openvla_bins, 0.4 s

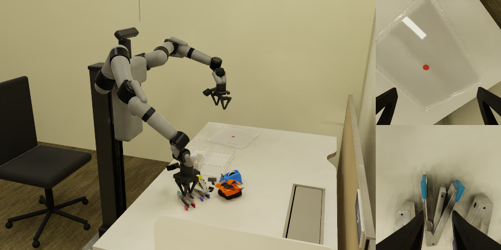R -4 286 1617, 1 94 35, 72 -25 65, 31. L 191 -114 2219, 0 94 34, -42 -31 86, 89. Camera 850, 0 -94 -34

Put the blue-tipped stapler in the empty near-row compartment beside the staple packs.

129 114 123 128 129 130 60 128 128 128 128 128 128 253
